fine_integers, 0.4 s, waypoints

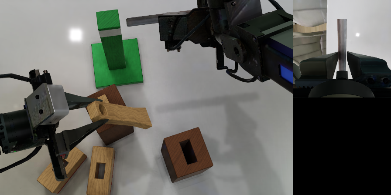R 534 -165 201, 64 -3 -77, -77 4 -64, 16. L 367 61 257, 13 -95 -29, 99 14 -1, 30. Camera 216 11 802, 28 -5 -96, -18 -98 0
53446,-16463,20129,-17831,18739,-6759,1577,36663,6054,25697,12951,15149,-9737,3022

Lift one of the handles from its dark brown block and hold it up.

53413,-16518,20183,-17835,18794,-6778,0,36334,6135,26090,12974,14858,-9915,0
